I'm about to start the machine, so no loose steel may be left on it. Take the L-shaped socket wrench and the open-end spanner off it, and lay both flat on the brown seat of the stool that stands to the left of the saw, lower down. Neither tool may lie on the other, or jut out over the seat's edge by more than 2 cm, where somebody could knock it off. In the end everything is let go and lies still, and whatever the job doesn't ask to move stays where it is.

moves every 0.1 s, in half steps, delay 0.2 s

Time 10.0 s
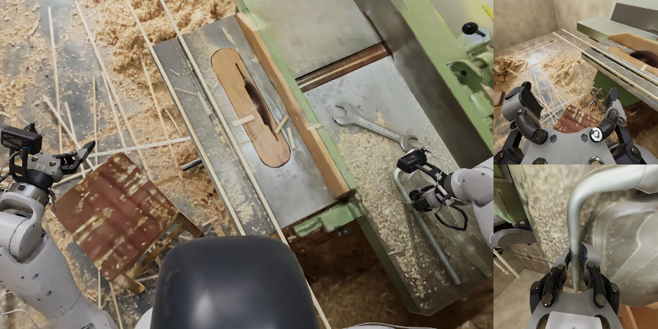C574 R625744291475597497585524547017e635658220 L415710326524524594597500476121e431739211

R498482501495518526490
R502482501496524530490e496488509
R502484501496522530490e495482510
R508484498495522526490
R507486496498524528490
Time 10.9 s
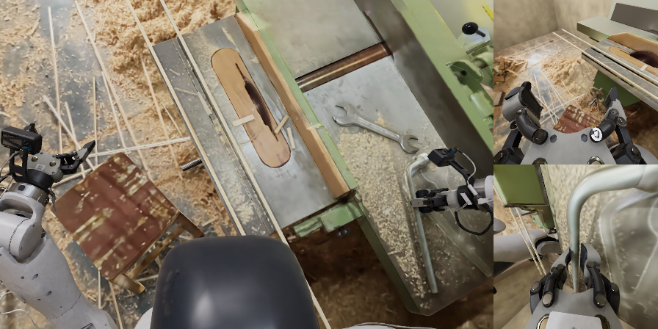C574 R623736291436577509576561521017e635659219 L415710326524524594597500476121e431739211

R494464508504522522490
R489452514506520519490
R482440518508518514490
R478434519507516508490
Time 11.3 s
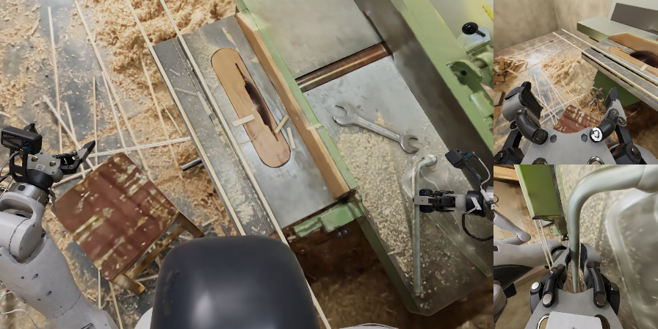C574 R621730293427565521568572512017e634656217 L415710326524524594597500476121e431739211

R485452513504510505490
R484454515503508503490
R475448520501510504490
R472438525505510503490
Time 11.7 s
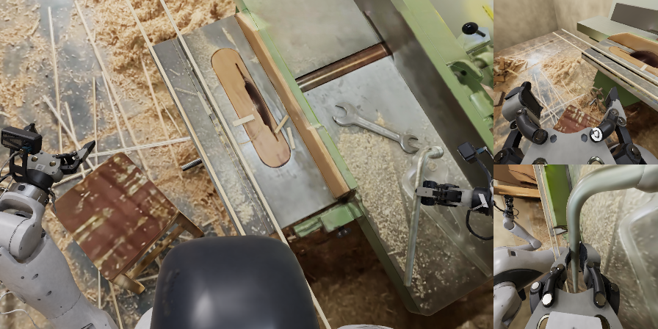C574 R618720296426561529566575510017e632648214 L415710326524524594597500476121e431739211

R468444526504510501490 L509496502502500501480
R460446528504510501490 L518494503504500505480
R458448527504508501490 L524492503504502505486
R455452530504508501490 L535488506506502507460
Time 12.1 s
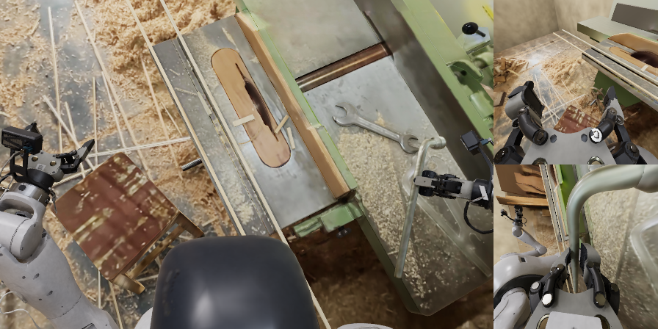C574 R611709301428559536565575508017e630642211 L416710327523524594597502476104e432739211

R449458534504508501490e493486490 L542484509507500510460
R447460532504508501490e495492491 L548484509507502510471
R443466533505506503490 L546484507509502510487
R439472534504506501490 L546486507509502510495
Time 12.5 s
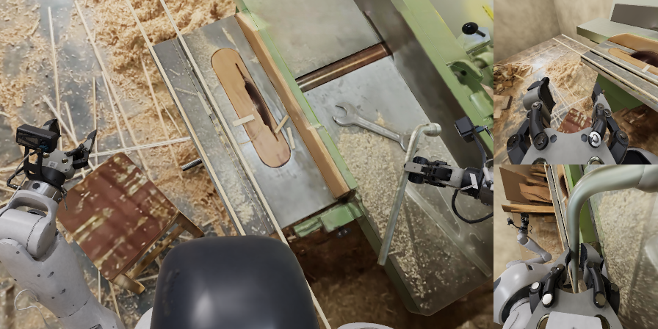C574 R601700307430558542566575506017e628638210 L423707328522521595597509476064e436739211

R437478535504508501490 L548486507507502510500
R462486519 L530490504504502505500
R460490520501504502490 L528490504506502505500
R449492532502508501490 L533488507507500508500
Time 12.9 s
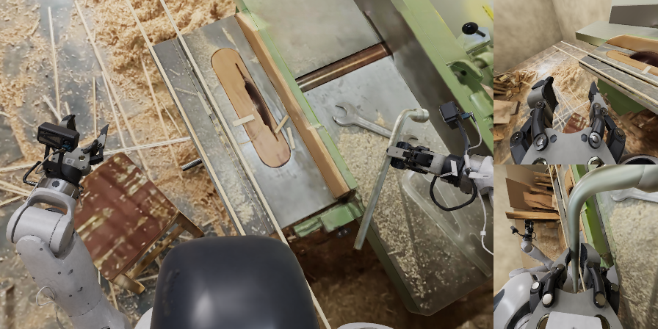C574 R591696313432556547566575507017e627636210 L430704330521518596596517476059e439740210

R433486534505506503490 L546486507507502510500
R456492519e505508509 L533488505506502505500
R456496521501504502490e505510511 L530490504506502505500
R447494532502508501490 L535488506507500508500
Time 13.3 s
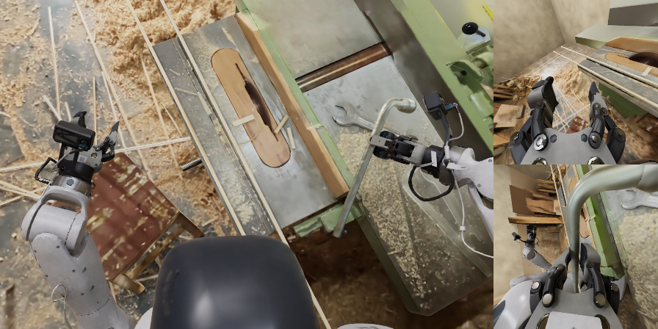C574 R581694319433555551566575506017e626635213 L437702331521515597594523476059e441740210

R433490534504506501490 L546484507507502510500
R456498519 L530490504504502505500
R456500519501504502490 L528488504506502505500
R447500532502508501490 L536484508509500508500
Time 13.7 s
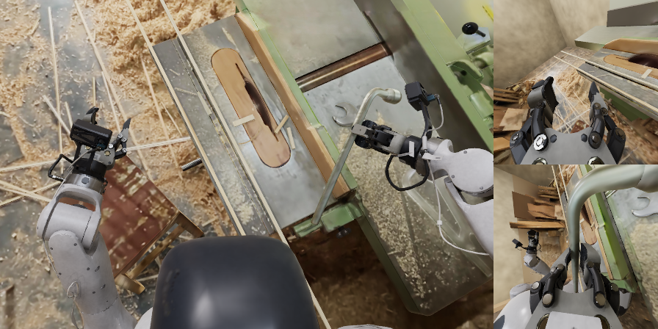C574 R571692324435553555566575506017e626635217 L443700333520512597593530477059e442740210

R433498534504506501490 L546482509509502510500
R456502519e497504526 L533486505506502507500
R458506519500504500490e496504528 L530488504506502507500
R446504530502508501490 L535486506507500508500
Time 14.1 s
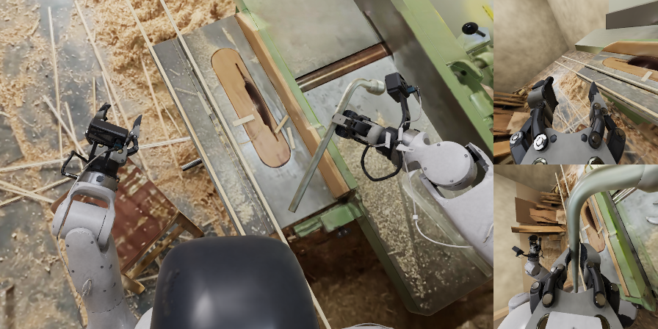C574 R560692330437552559566575504017e624633223 L449697334520509598591536479059e443740211

R432502532502508501490 L544484508507502510500
R456506519 L531490506504502507500
R456506521502504499490 L531494506504502507500
R447506532504506501490 L535494506507500508500
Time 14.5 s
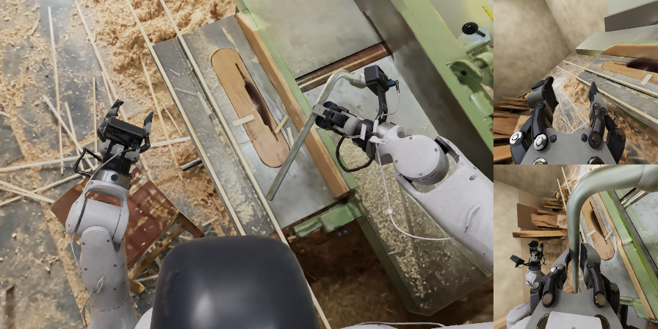C574 R550692335440550562566575503017e620632231 L456695335519506598588542480059e443740212

R432504532504506499490 L545494506509502510500
R456506521 L530498504504502507500
R459504522502504499490 L530502504504502507500
R451504533504508501490 L535500504507500508500
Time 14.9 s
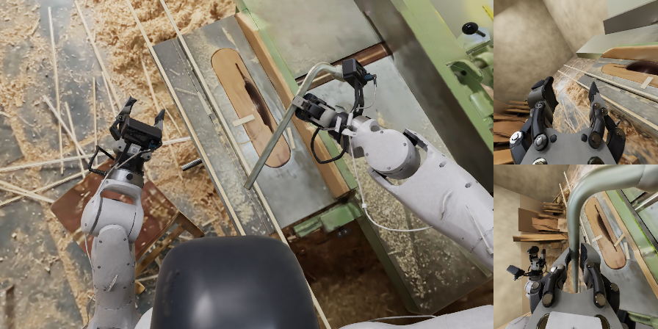C574 R539693341442548566566575502017e614629239 L462694336519502598586548482059e443740212

R435502536504506499490 L545504504507502510500
R457504523 L532504503504502507500
R457502525504504499490e475506536 L532506503504502507500
R450502535504510501490e465506544 L536506502507500510500
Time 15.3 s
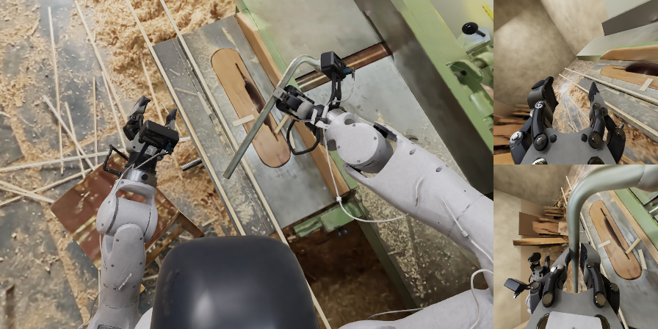C574 R529693346444547569566576502017e607628247 L469694337519499598583554484059e442740212

R433502536504508501490 L546512501507502510500
R457504523 L532510501504502507500
R457502525504504499490 L530512502504502507500
R450500535504508501490 L534510503507500508500
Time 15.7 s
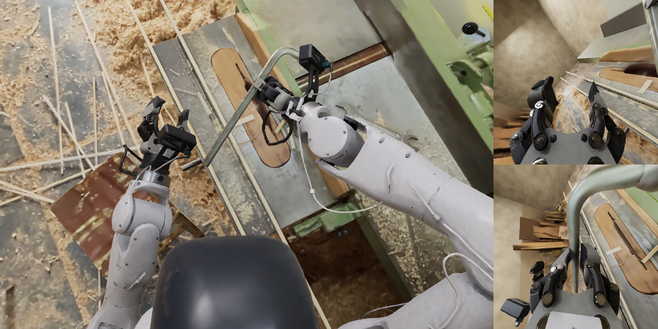C574 R519694351448545573565576501017e600628255 L475696337520496598579559486059e442740212

R434500538506506500490 L544514502505502511500
R457502523 L532510501504502507500
R459502524502506499490 L529508508504502507500
R452500535504510499490 L536512515507500510500
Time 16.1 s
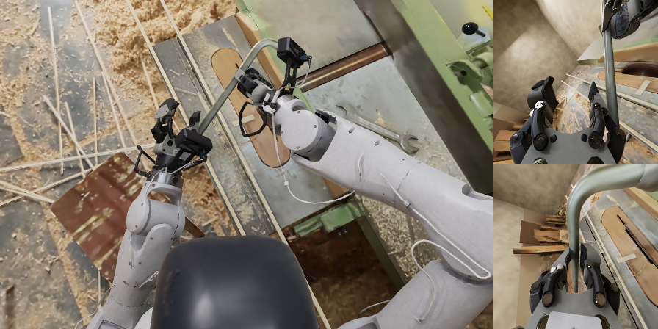C574 R509695357450542576565576501017e591629262 L482697338520493598576564489059e442740213

R452498529506504498490 L533510513507502508500
R466500518504502499490 L531510520504502507500
R479500521 L530506533507500508500
R488496516 L529506544504502507500
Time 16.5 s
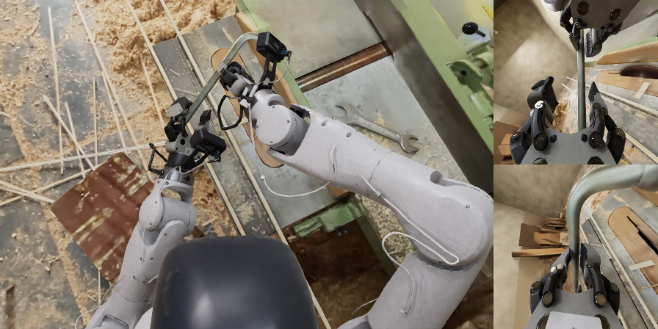C574 R500695361453541578565576499017e583631266 L487699341521490597572569492059e442739216

R498496509 L519504544504502505500
R506496507 L509500537
R506494507 L503500530
R506496505 L501498525502500501500
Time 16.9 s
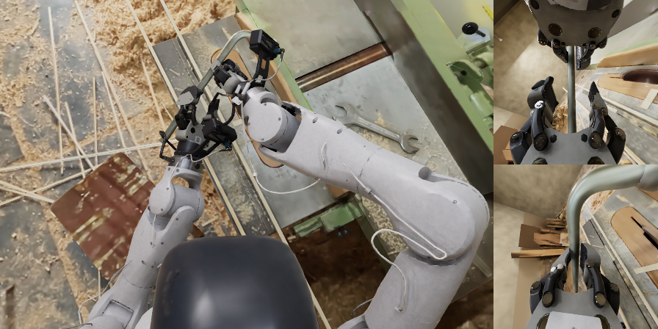C574 R498695363454541579565576499017e581632267 L491701349522489597569572493059e444739223

R503496503 L500498523
L501500518
L501498516
L501498516
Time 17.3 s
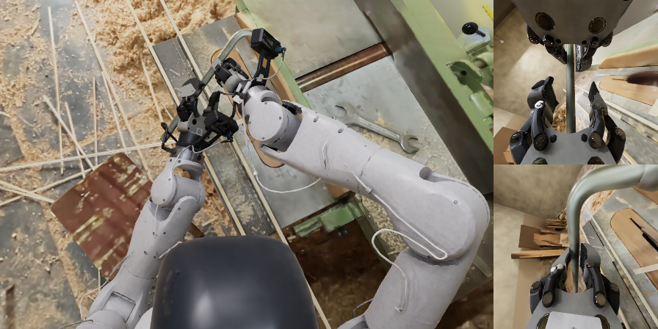C574 R499695363454541579565576499017e581632267 L492701353522488597568573493059e444738227

L501498516
L500498515
L500498508501500502460
L499498504501498502460
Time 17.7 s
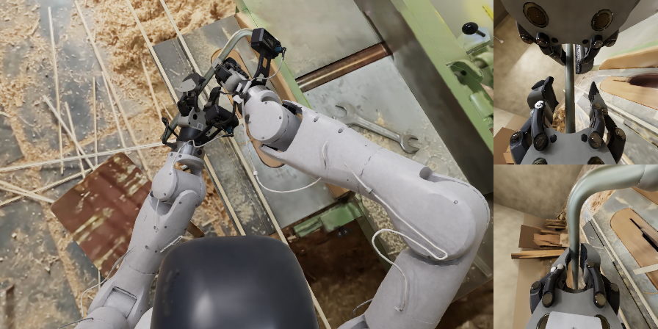C574 R499695363454541579565576499017e581632267 L492701356522488597568573493059e445737229

L501498502500500500460
L502500501500500500471
L502500499500500500482
L502500499500500500482
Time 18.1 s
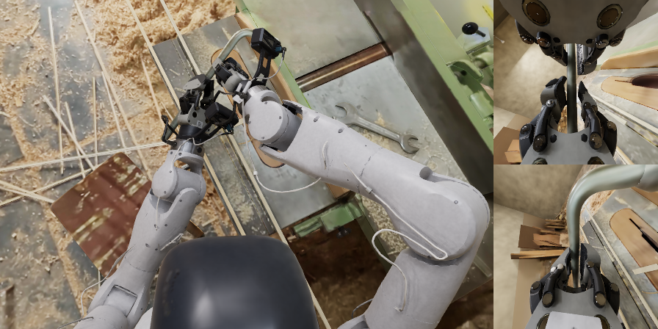C574 R499695363454541579566576499017e581632267 L491701356522488597568573494019e445737229

L502500499500500500482
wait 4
R499500498501502502524
R499500498501502502524
R498502499498500501520
R501508498 L498492501
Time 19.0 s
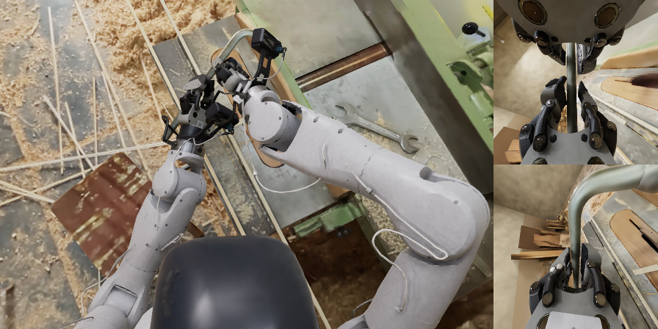C574 R499694364454539580565576500037e581632267 L492702356522489597567574493019e445737229

R503510497 L498492501
R503510497 L498492501
R501510498 L498492501
R515494487498498494500 L498494501
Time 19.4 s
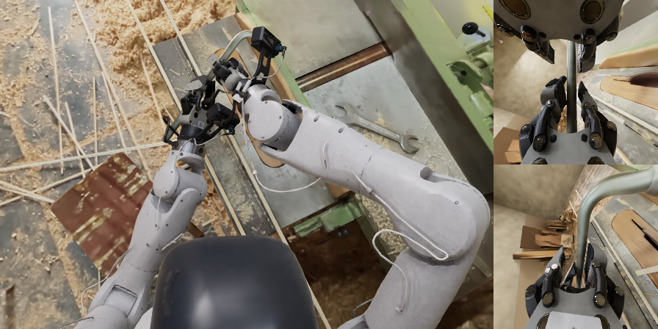C574 R499694364454540580565576499041e582631267 L492702356522489597567574493019e445737229

R527480478497494490500 L498494501
R550472477497492484506 L486498496
R562472478496492480506 L474504491500498500490
R564484483496492478500 L453518480496492501490
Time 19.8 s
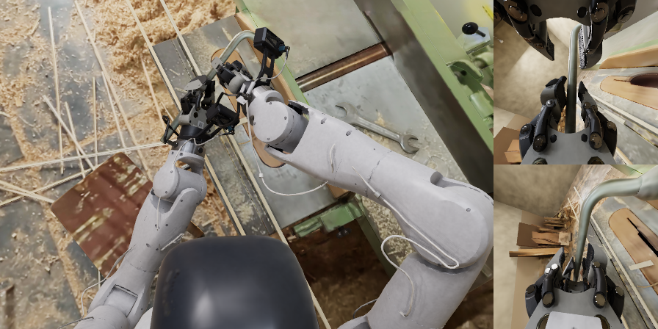C574 R503691360453544577569572501042e585628263 L491701356522488597568573494019e444737228

R559492489498490478500 L439528476494490502490
R550502494497492482500 L441526478494492502490
R544502495497494484500 L441526478494490502490
R544502493497494484500 L436528475494488502490
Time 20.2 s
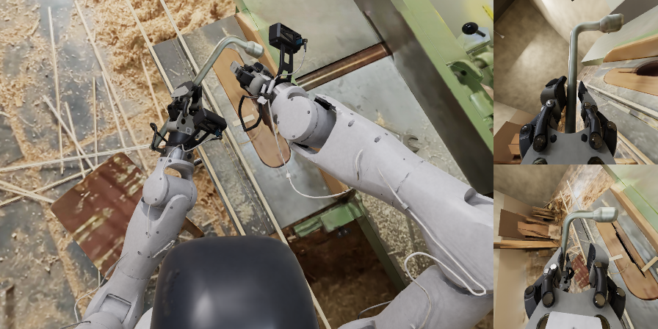C574 R514689357455552572579561505046e589623256 L481705352517491598568573495019e441738223

R544500493498494486500 L434528475494488502490
R544504495496494485500 L434528475492488502490
R545510497495494483500 L434528473492486502490
R548508501497494482500 L432528474492486502490
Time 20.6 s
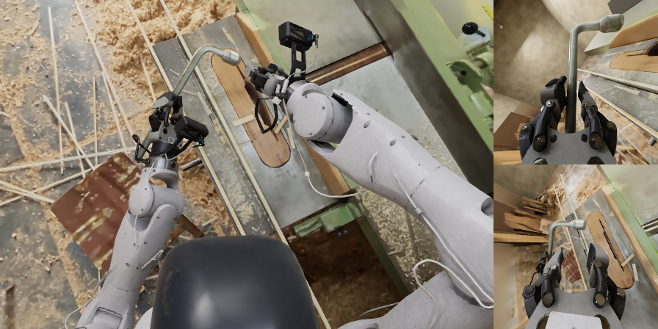C574 R521690355457559568585553508046e591621253 L469710348509495599568574498019e437739216

R548510499497492482500 L432528474494486502490
R545508497497492484500 L431526472494486502490
R541508498497492484500 L431528472492486502490
R543508498497492484500 L433530472492486502490
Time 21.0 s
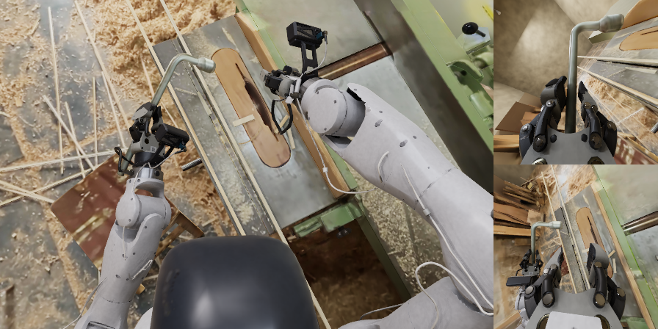C574 R530692354461566564590542512046e592620251 L456715342499500600567574501019e433739208

R543508498497492484500 L433530472492486502490
R541508496497492484500 L436530473492488502490
R543508498497490482500 L437534470492486502490
R545508497497490482500e508502498 L439538468492484502490
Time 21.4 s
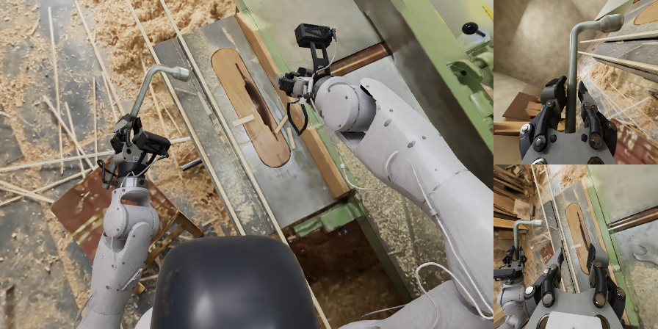C574 R540694353466572560594530517046e592619249 L442721337489505599566575503019e430738200

R543508498497490484500e508502498 L443542469493486504490
R543510496496490485500 L449546467493486504490
R547510497497490482500 L454550465492486502490
R547510497496492480500 L456556465490486503490
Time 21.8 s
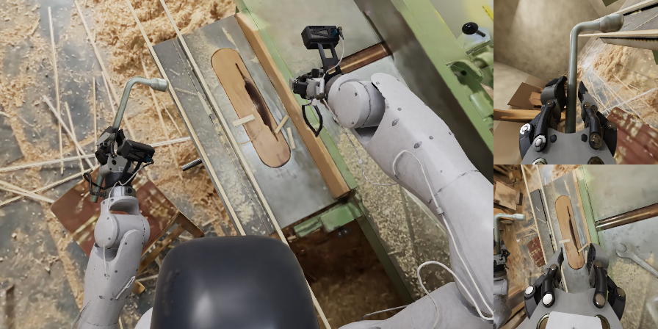C574 R548696353471577556595520522046e593618249 L432728331480509598565576507019e430737194

R544510495495492483500 L460562464490486503490
R543510496497490482500 L464566463490486503490
R545510497497490482500 L470568463490486503490
R543510496495490483500 L475570464490486503490
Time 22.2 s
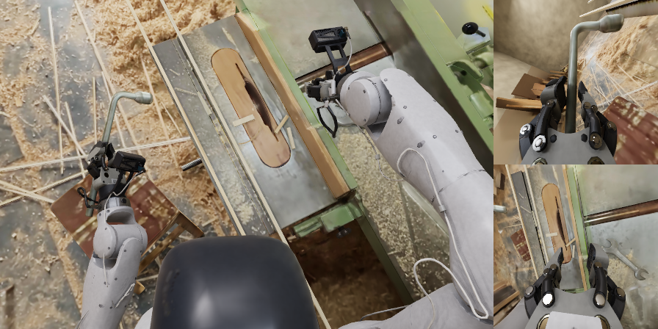C574 R557698352478582553596508528046e592618248 L425739324471513595564577509019e430735188

R543510496497490482500 L477570463490486503490
R543510496497490482500 L481572464490486501490
R542510494495492483500e507504502 L481570464490486501490
R543510496495492483500e507506502 L483570463490488503490
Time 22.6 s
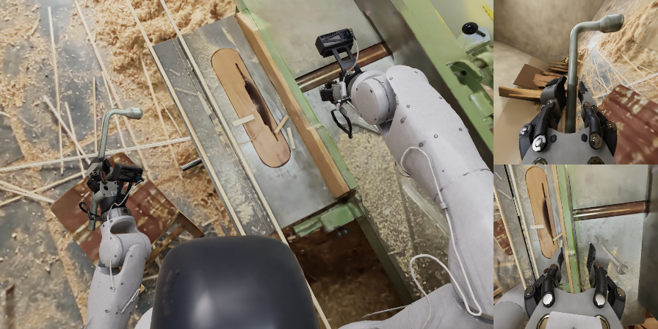C574 R565700351485586550594496535046e591617248 L420751318461518590562578512019e433734183

R541512496496492485500 L482570461490488503490
R542516494496490485500 L482570461490488503490
R542516494496490485500 L481570462490488503490
R540518495494490485500 L481570462490488503490
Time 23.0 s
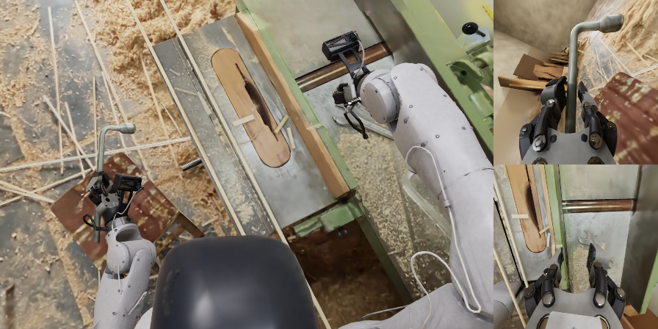C574 R574701350492588547590486540046e592618249 L416764311453522585560579513019e436734181

R538520495494490485500 L481570464490486503490
R538522493494490485500 L482570466490486503490
R536522494494488487500 L483570470490488503490
R534526494492488488500 L484568475492488502490
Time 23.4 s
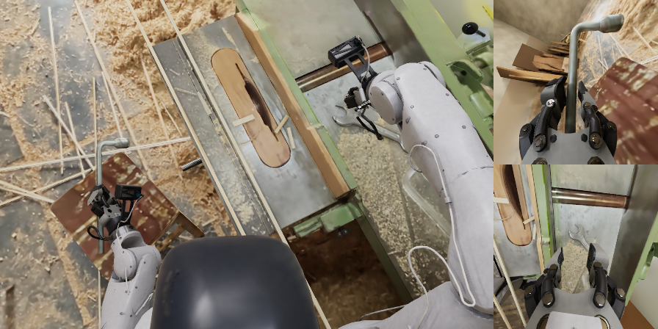C574 R582704350499590544585477548046e592619250 L413779303444527578558580515019e440734181

R534528494492488488500 L485570477492488502490
R534530494490486488500 L488570479492488502490
R532536495491484490500 L486570481494490500490
R532542495489484491500 L485572486494492495490
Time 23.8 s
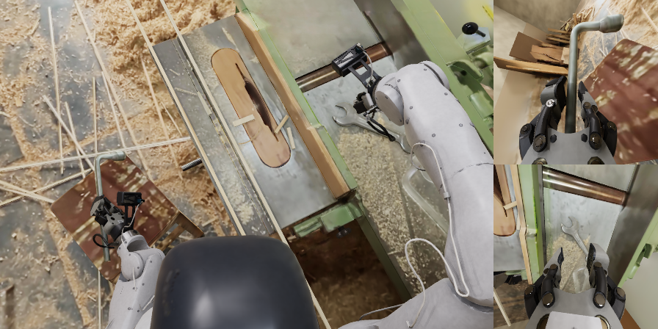C574 R588708349502592540578473556046e592620252 L410791298437529572556581516019e443736184

R533544492489484491500 L483572486496492495490
R532550495488482493500e517528522 L483572490498492492490
R529556492486480494500e518536526 L483572492498494486490
R529566492482478497500 L479566494500496479490
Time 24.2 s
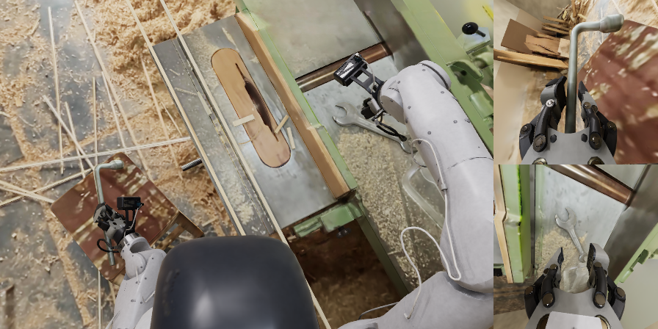C574 R594715348504594534569472567046e593624256 L408806296435534568560578518019e444737190

R527572492482476497500 L475560493503498476490
R529574494482476495500 L471548494507500473490
R525566493482478497500 L471536492507500473490
R518550497487484498500 L476528488503500480490
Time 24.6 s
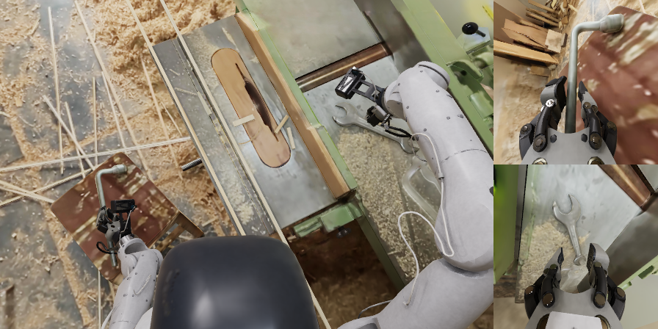C574 R600728347502597524555479581046e595632261 L405818296441543568573564522019e443738193

R515540496491488496500 L479526485501502481490
R511536495491488498500 L481526485503502480490
R510532493491490498500 L481522485501500483490
R511528495493492498500 L483520486500500487490
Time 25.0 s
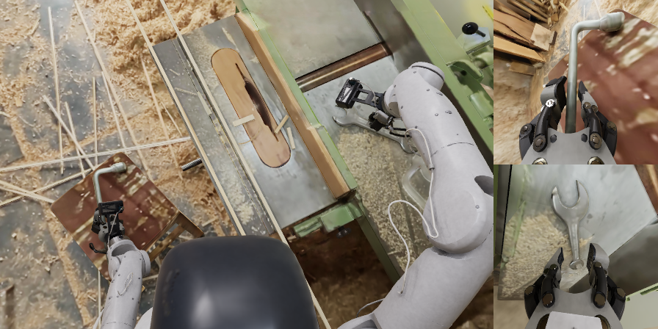C574 R603736347502598518546483587046e595638266 L402822296449549571583551524019e441738192

R505520496494494500500e512520505 L486516487500502492490
R503514495e511518503 L486516487499502490490
R503512495496498501500 L486518487500500485490
R505512494496496499500 L486518487502500485490
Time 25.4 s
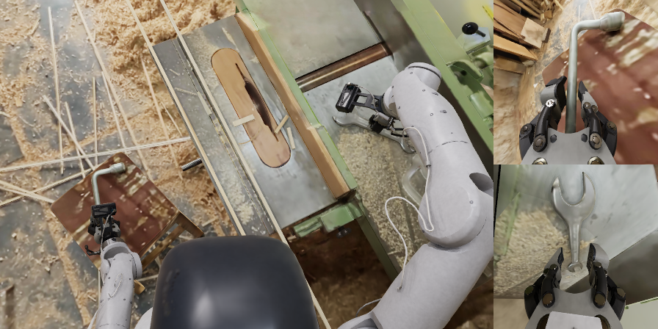C574 R604739347502599515542486589046e596642267 L400824295454552572587542525019e439738192

R505512494496496499500 L486518487502502485490
R503512495 L486516487500502487490
R501508496 L488512489
R501506496 L493508490
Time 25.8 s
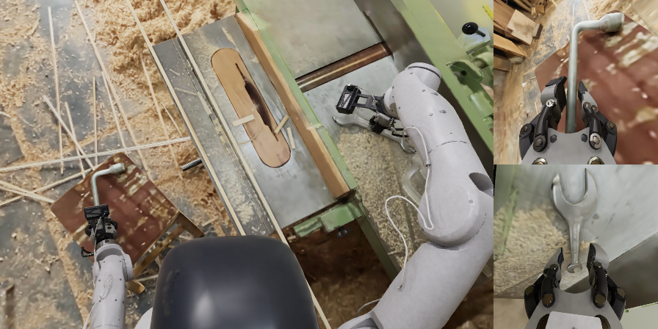C574 R605741347502599514541487590046e596643268 L399826295461555574591531526019e438738192

R501504496 L495508489
R501504496 L495508489
R501504496 L495508491
R501502498 L495508491
R499502498 L497506490
